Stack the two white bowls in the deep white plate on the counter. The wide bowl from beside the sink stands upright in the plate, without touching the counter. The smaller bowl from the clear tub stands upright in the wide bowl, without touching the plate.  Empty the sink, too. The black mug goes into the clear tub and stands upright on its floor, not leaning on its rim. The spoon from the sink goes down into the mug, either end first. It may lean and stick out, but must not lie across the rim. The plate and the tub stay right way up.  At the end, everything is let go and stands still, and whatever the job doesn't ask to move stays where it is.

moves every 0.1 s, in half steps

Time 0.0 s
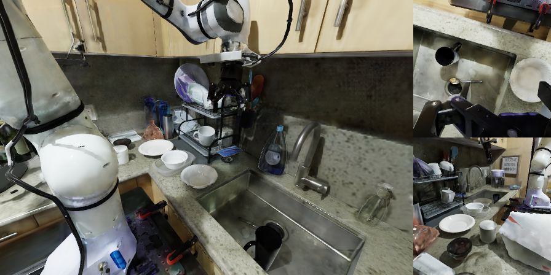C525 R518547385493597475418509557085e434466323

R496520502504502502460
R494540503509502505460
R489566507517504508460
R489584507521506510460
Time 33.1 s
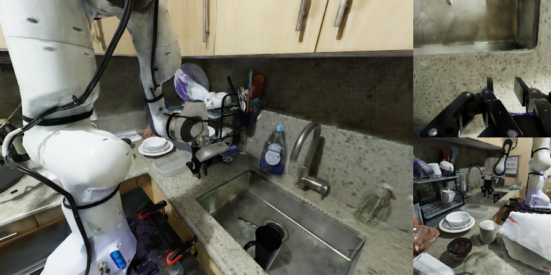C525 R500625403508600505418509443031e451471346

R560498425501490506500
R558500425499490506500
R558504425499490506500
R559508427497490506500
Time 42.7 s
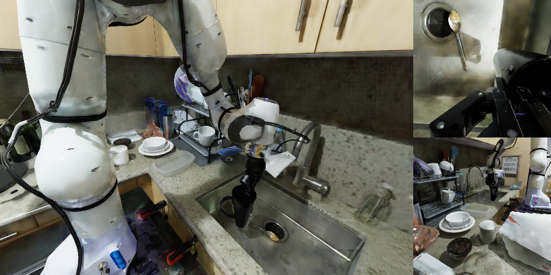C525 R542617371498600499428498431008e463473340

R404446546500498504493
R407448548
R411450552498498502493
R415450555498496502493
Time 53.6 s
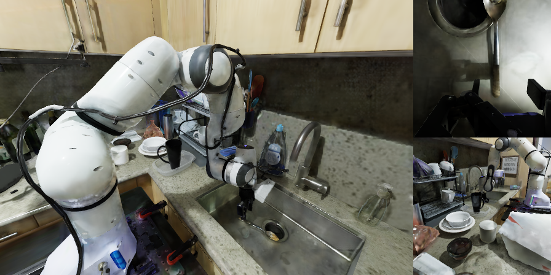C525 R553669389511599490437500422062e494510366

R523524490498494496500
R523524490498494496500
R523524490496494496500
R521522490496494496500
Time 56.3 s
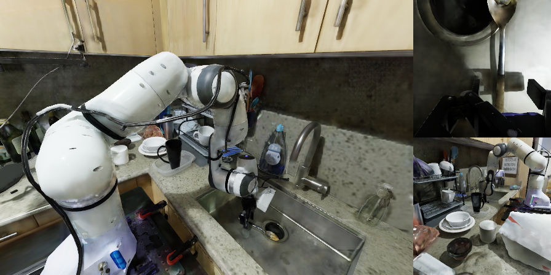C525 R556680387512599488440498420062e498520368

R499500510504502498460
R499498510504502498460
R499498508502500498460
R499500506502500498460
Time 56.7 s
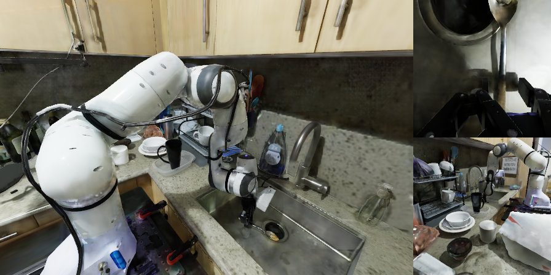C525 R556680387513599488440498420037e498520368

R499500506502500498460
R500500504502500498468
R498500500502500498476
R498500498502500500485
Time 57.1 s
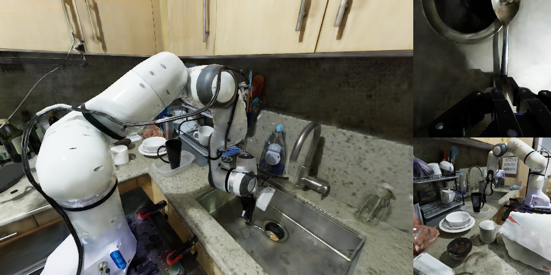C525 R556680388513599489440499420011e497520368

R498486498502500500490
R498470496500500500490
R498452496500500500490
R498432496
R493436495
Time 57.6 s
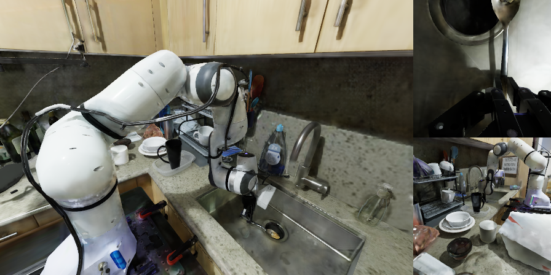C525 R557677389514598490440500420011e497518368

R489446493
R487462489
R485472488
R485478488
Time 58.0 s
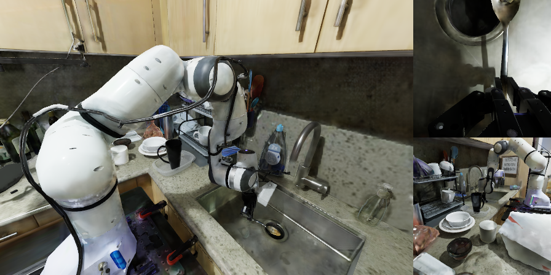C525 R557674389515598490440501420011e496515367

R487478487
R491480489
R493482493
R496490496
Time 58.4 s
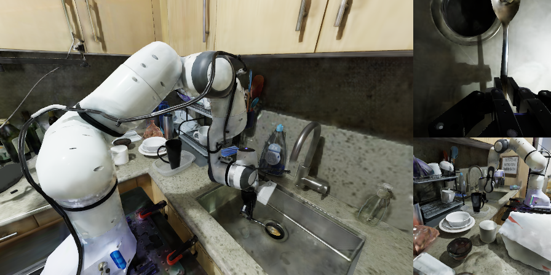C525 R556671388514598489439499421011e495513366

R498496500
hold
R500506502
R500506502
R502506504
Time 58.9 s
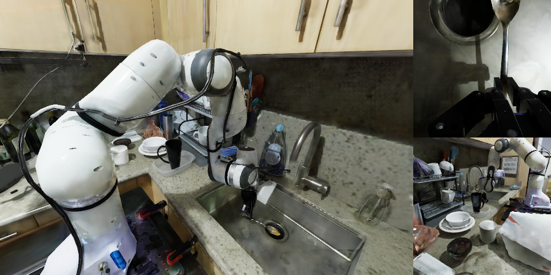C525 R555670387513598489439499420010e495512366

R502506504
R502504504
R504504502
R504504502
R504504502
R497488506504500504490
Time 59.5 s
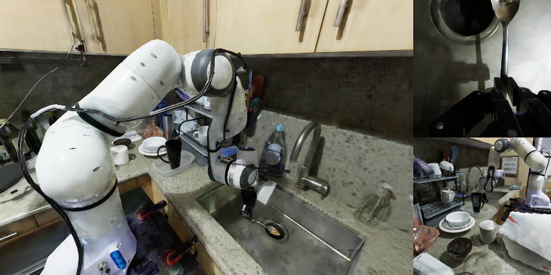C525 R555671388513599489440499420010e495511365

R491470511509498509490
R476446517514498515490
R464424520514498519490
R450410519514500521490
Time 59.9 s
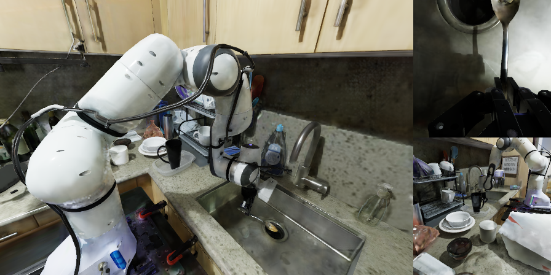C525 R553666391506600495441500419010e497508358

R436406521514500521490
R426408520512500521490
R420412521512500521490
R420414519512500521490
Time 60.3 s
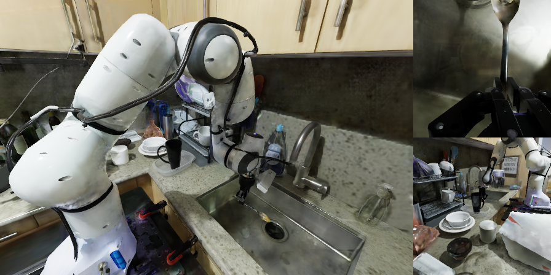C525 R545654397496600503442500419010e495498348

R421414516512500519490
R423416514512500519490
R425416514510500519490
R425418514510500519490
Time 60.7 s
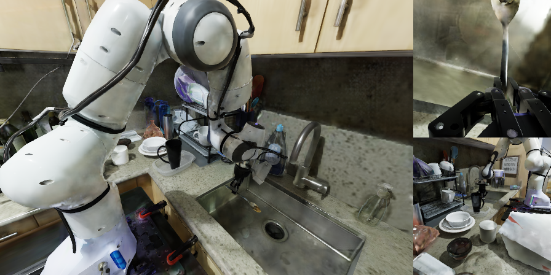C525 R536642401487599510443500418010e491491341

R425418516510500519490
R425420518512500519490
R427422518512500517490
R428424520512502517490
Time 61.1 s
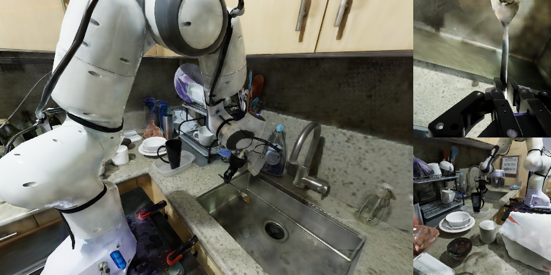C525 R527631406477596516444501417010e485485336

R428426520510502517490
R426426522510500517490
R428426524510500517490
R428428524510500517490
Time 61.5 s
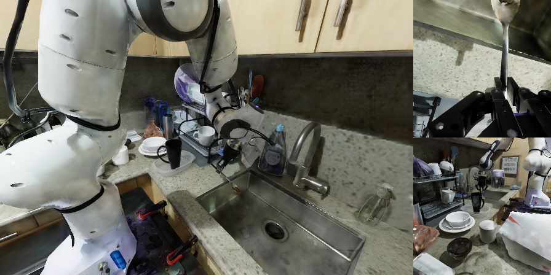C525 R517620412467592522445500417010e479480334

R430430524510502517490
R432430523510502517490
R432430525510502517490
R434430525512502515490
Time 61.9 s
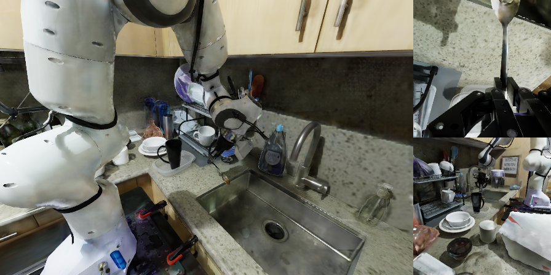C525 R507610417458587527445500416010e472476334

R434430527512502515490
R436428525510502515490
R436428525509502513490
R438426525509502513490
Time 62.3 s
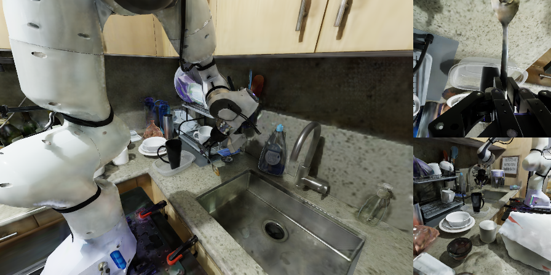C525 R497600422450581531446499416010e464472336

R440424524511502513490
R442424524511502513490
R444424526511504513490
R446422526511504511490
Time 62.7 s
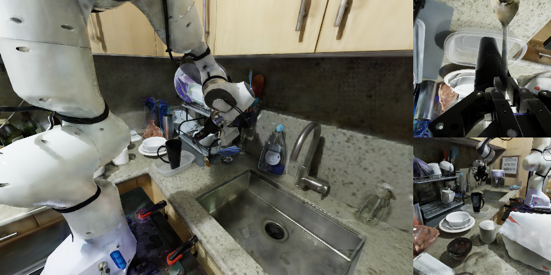C525 R487590426442574535447499415010e454470338

R447420528511504511490
R447420530511504511490
R445420534513504511490
R442420538513504513490
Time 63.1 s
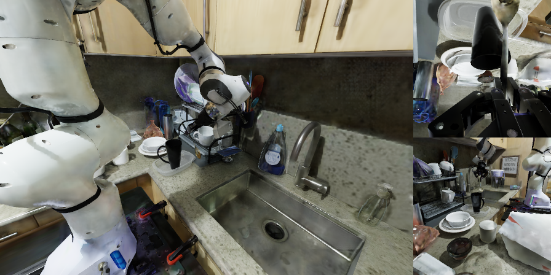C525 R479579430436567538447499415010e444468341

R442420540515504512490
R442424542516504514490
R441426547516504514490
R439432549518504516490
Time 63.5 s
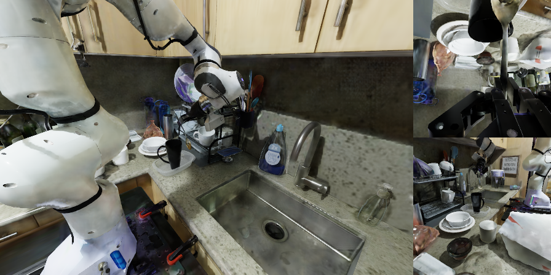C525 R469570436431559542448499415010e437468342

R441440549516504518490
R454454541514504515490
R462466536512502515490
R467472534512502517490
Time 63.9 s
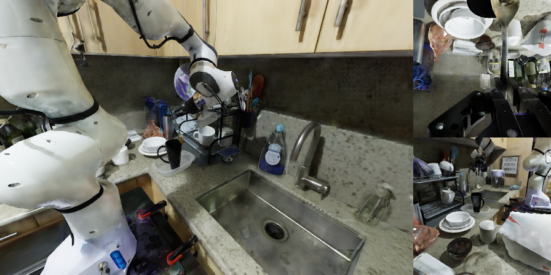C525 R461565441426552543449500414010e435468342

R469476533512502517490
R471480533512502517490
R475482533512502517490
R483484528512502515490
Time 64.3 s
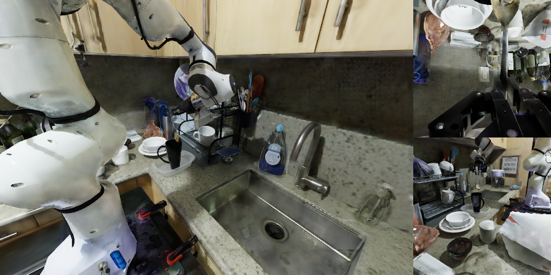C525 R457564443423547544450500413010e437468342

R485486528512500515490
R487490528512500515490
R487490532512498517490
R487492534512498517490
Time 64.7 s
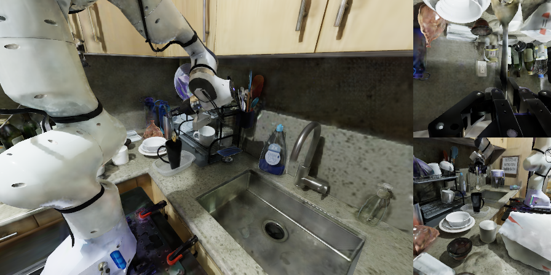C525 R454564444420541543452499412011e442468342

R493490531509500513490
R499492528507502509490
R505492526505502506490
R507494523
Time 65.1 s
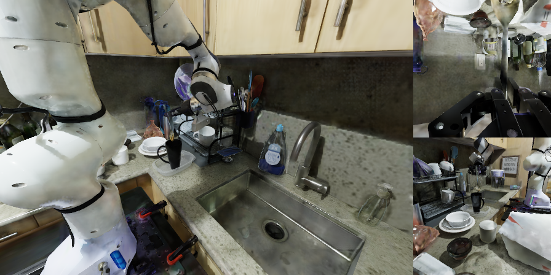C525 R453563445417536543453499412011e447469341

R506494521
R506496519
R506498517
R505500512
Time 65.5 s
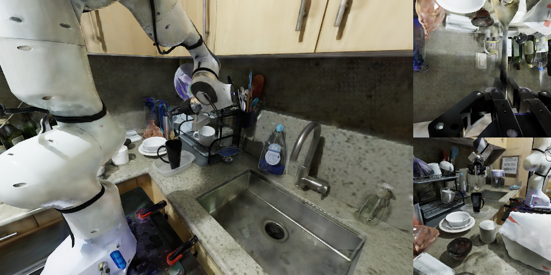C525 R454563447418536544453500412011e448469341

R505500506
R504500502
hold
hold
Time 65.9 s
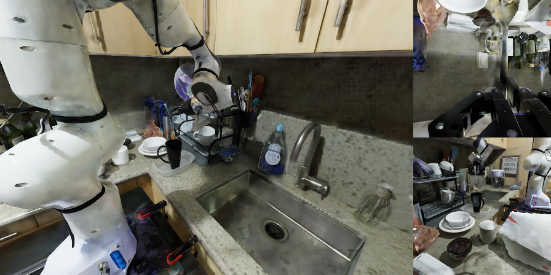C525 R454563448418535544453500412011e450469341

hold
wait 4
R498512500502498504490
R494524501505496508490
R494548501505496508490
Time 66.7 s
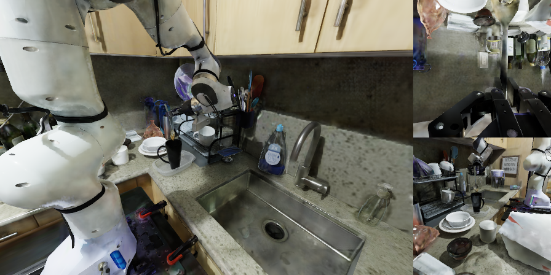C525 R454564448417535544452499412011e452470341

R496570498505496506490
R497586494504496504490
R495592492504494504490
R495594492504494504490
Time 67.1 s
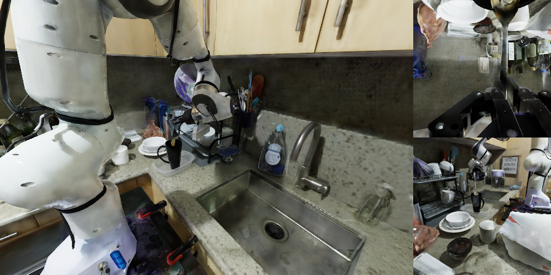C525 R454575449417534544452498412011e463473341

R493592493506494503490
R493566495506494503490
R493560495506494501490
R496554496506496499490
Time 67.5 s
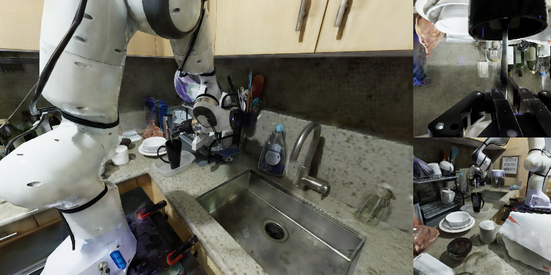C525 R454586448417533544452498412011e474479343

R498550498506496499490
R496536498506494499490
R496532496506494499490
R498528498506494499490
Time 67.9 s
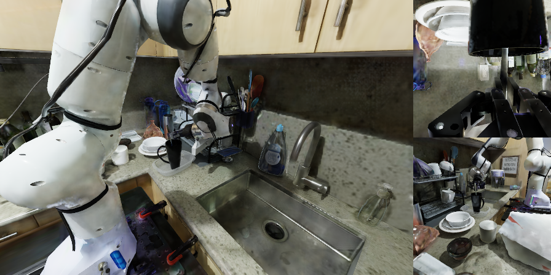C525 R454592448416532545452497412011e478482344

R498526498506494497490
R498524498506494497490
R498522496506494497490
R498520496506494497490
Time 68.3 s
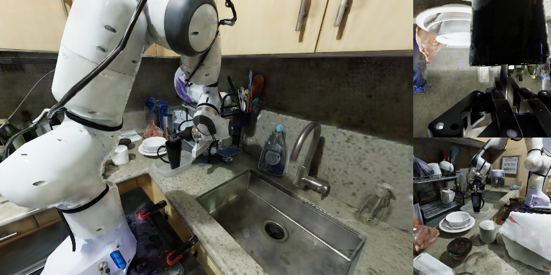C525 R454595448416532544452498412011e481484345

R498522496506496497490
R498520496506496497490
R498514496506494497490
R498508496506494499490e518512496
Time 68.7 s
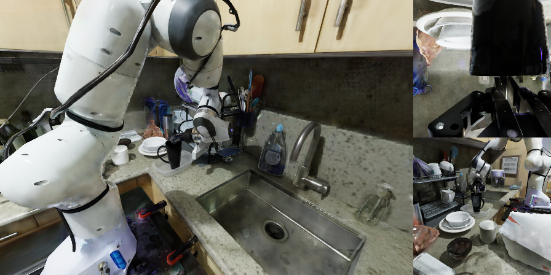C525 R454597448417532545452498412011e483485345

R498506496504494498516e513510495
R498504496504496498516
R496502496504496500516
R496498496504496500507
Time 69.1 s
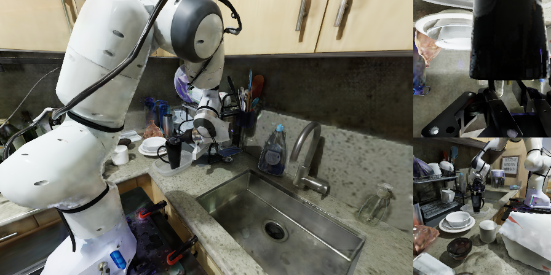C525 R454598448416533544453498412027e484486345

R498498496
hold
hold
hold
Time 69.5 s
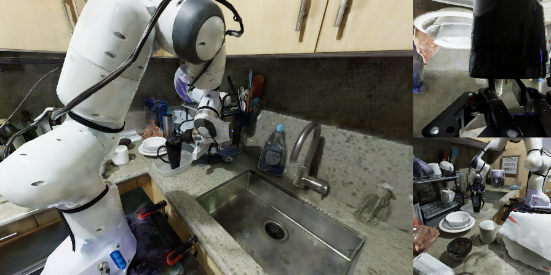C525 R454598448416532543454500411026e484486344

hold
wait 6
R511490493
R525478485
R542462477500500500540
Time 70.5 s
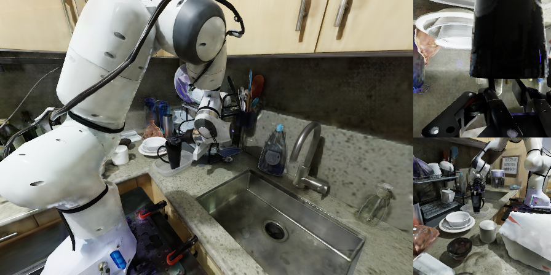C525 R455597447416532544454500411028e485486343

R555446470500500500540
R560432463498498500540
R560426461496498500540
R549434465496498500539
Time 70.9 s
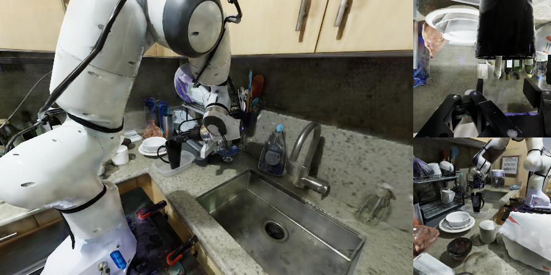C525 R464591444416531545453502412058e483484339

R539442468496498500531
R520458476494498501523
R508470483494496501515
R501478488494496503507
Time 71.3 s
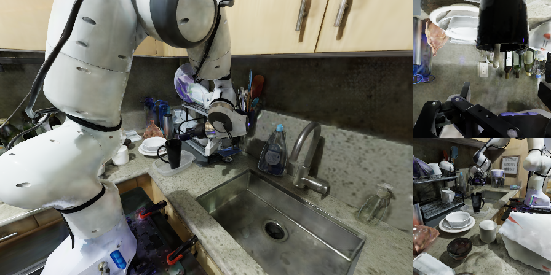C525 R468587441417532545453502412085e480481338

R497480490496496502500
R497480492
R499480492
R501484494
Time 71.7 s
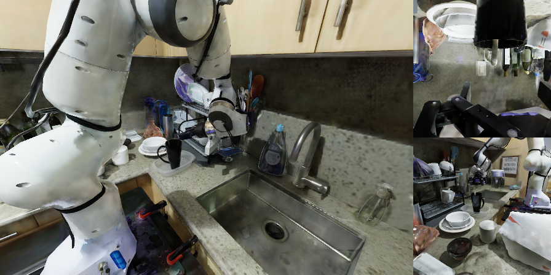C525 R468585441416531544454501411085e479481338

R503490494
R502496496
hold
hold
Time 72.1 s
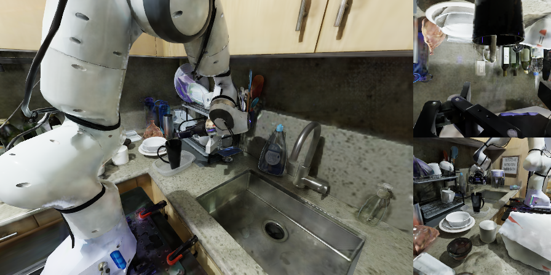C525 R469584440416532543454500411085e478480338

R498504502
R496504502
hold
hold
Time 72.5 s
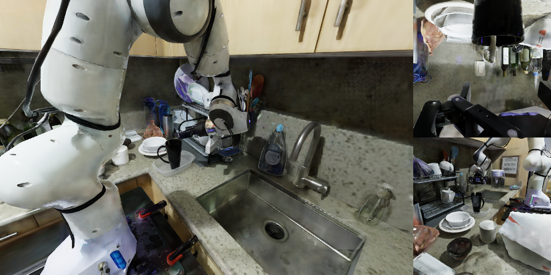C525 R468584440416532543455500411085e478480338

hold
hold
hold
hold
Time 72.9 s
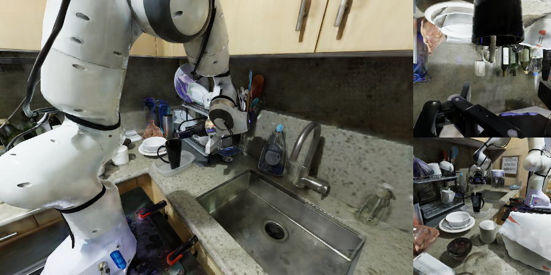C525 R468584440416532543455500411085e478480338

hold
hold
hold
hold
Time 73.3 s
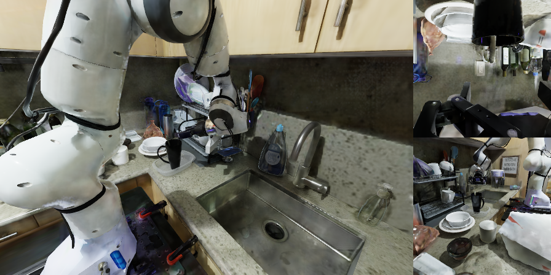C525 R468584440416532543455500411085e478480338

hold
hold
hold
hold
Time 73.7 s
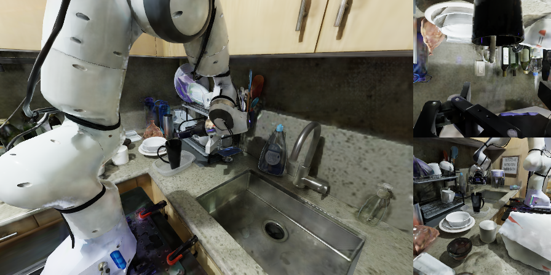C525 R468584440416532543455500411085e478480338

done
